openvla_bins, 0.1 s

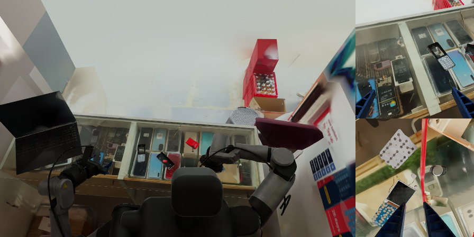R 174 277 1213, -3 54 84, -86 -44 25, 24. L -384 209 1108, 33 -25 91, 92 28 -26, 101. Camera 1207, 0 -57 -82

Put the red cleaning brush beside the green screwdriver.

119 136 124 126 129 126 61 128 128 128 128 128 128 255
